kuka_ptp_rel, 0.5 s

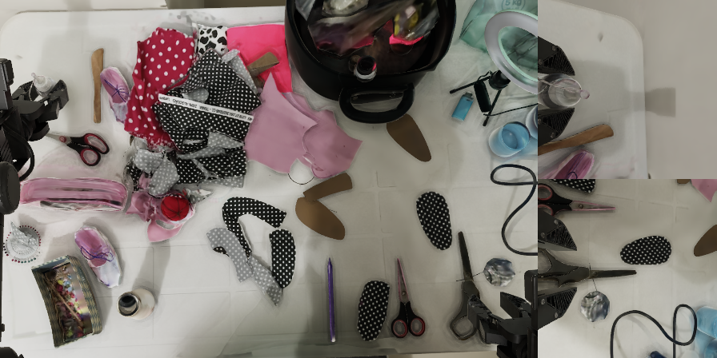R joints 67 -21 -42 -155 -65 67 -19, 145 -361 114, 38 -3 -92, -5 -100 1, 43. L joints -32 32 -21 -65 29 40 -10, 635 369 50, 70 -12 -71, -17 -99 0, 39. Camera 224 0 1029, 18 -2 -98, -12 -99 0

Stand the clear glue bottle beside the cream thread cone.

R: GRIP(44.1)
L: PTP_REL {A1 0.42, A2 1.40, A3 1.17, A4 -4.71, A5 1.46, A6 3.93, A7 1.01}
L: GRIP(22.4)
